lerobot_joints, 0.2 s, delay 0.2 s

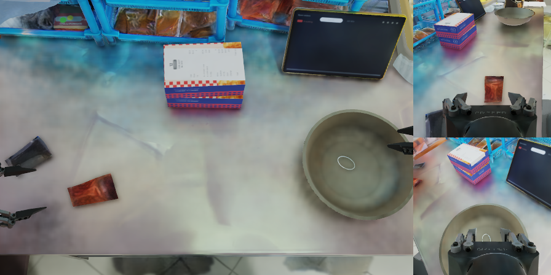R joints -106 2 58 92 55 -27 -60, 421 -391 157, 31 61 -73, 73 -64 -23, 46. L joints 109 -32 -63 -100 -29 2 71, 337 326 89, 32 -75 -58, -93 -37 -3, 82. Camera 157 -1 872, 35 -2 -94, -1 -100 2
{"right_j1.pos": -106.2, "right_j2.pos": 1.9, "right_j3.pos": 57.7, "right_j4.pos": 91.7, "right_j5.pos": 55.5, "right_j6.pos": -26.7, "right_j7.pos": -60.3, "right_grip.pos": 45, "left_j1.pos": 109.4, "left_j2.pos": -32.2, "left_j3.pos": -62.6, "left_j4.pos": -100.4, "left_j5.pos": -29.0, "left_j6.pos": 2.4, "left_j7.pos": 71.2, "left_grip.pos": 80}

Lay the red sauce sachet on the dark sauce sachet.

{"right_j1.pos": -109.0, "right_j2.pos": -9.4, "right_j3.pos": 56.2, "right_j4.pos": 96.1, "right_j5.pos": 55.2, "right_j6.pos": -30.5, "right_j7.pos": -54.0, "right_grip.pos": 44, "left_j1.pos": 108.2, "left_j2.pos": -26.7, "left_j3.pos": -55.7, "left_j4.pos": -99.4, "left_j5.pos": -29.1, "left_j6.pos": 0.1, "left_j7.pos": 69.8, "left_grip.pos": 75}
